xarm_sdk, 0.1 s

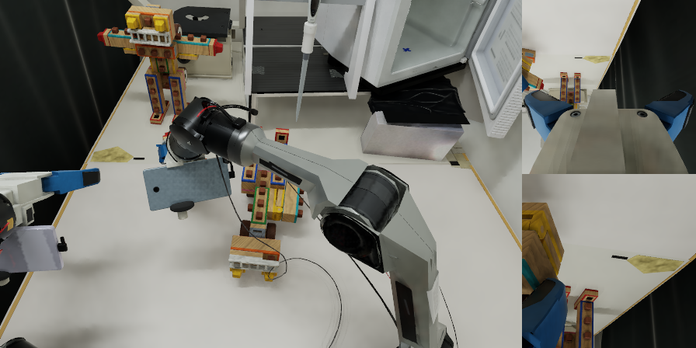R 410 125 135, 51 25 -82, -32 94 9, 29. L 287 325 209, 75 15 -64, -13 99 7, 47. Camera -136 -16 705, 66 -5 -75, -3 -100 5
right.set_servo_cartesian([409.9, 125.3, 135.3, 173.6, 33.9, -164.8])
right.set_gripper_position(171)
left.set_servo_cartesian([286.8, 324.5, 208.6, 173.6, 49.6, -177.2])
left.set_gripper_position(278)

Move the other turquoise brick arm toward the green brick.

right.set_servo_cartesian([402.8, 139.4, 122.8, 177.3, 33.6, -161.7])
right.set_gripper_position(0)
left.set_servo_cartesian([286.8, 324.6, 208.7, 173.6, 49.6, -177.1])
left.set_gripper_position(284)
